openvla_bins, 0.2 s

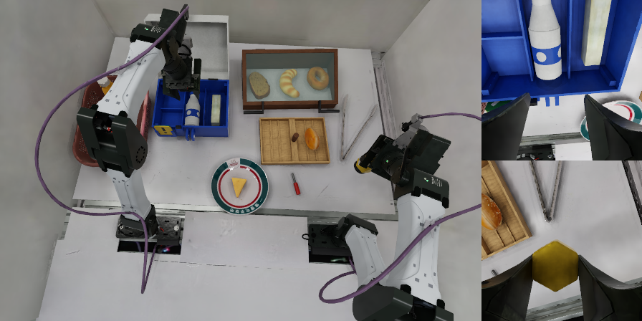R 394 -1 725, 16 -34 93, 90 44 1, 48. L -169 -215 773, 10 6 99, 99 0 -10, 59. Camera 839, 2 -31 -95

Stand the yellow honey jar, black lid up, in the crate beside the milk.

102 107 119 140 101 128 14 132 131 120 113 142 106 174
